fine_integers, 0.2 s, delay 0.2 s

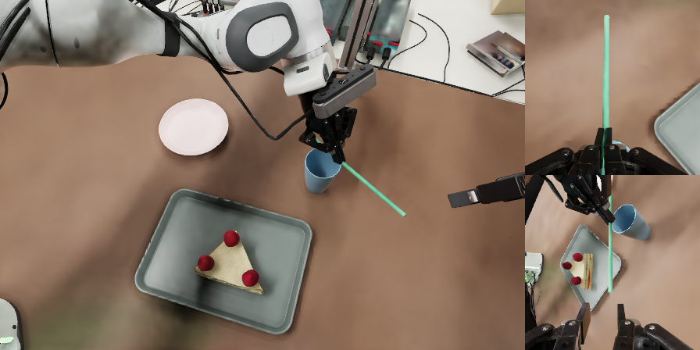R 465 -241 269, -19 68 -71, 56 -52 -65, 32. L 537 -43 174, -33 -50 -80, -83 56 -2, 4. Camera 159 -18 754, 44 16 -88, 34 -94 0
46500,-24065,26875,-22247,-7866,-619,3207,53724,-4302,17439,11895,-22563,4142,411

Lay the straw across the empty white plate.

46624,-24379,26887,-22359,-7820,-187,3229,56579,10458,15382,11981,-23034,3753,44
